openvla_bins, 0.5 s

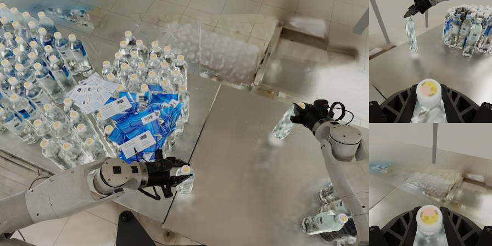R 425 -62 964, -13 -53 84, 99 -11 9, 29. L 8 154 834, 83 5 56, 25 86 -44, 29. Camera 1061, 2 -46 -89

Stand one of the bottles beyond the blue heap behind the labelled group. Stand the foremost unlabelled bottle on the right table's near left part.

219 154 116 127 146 164 0 186 78 158 128 106 84 0
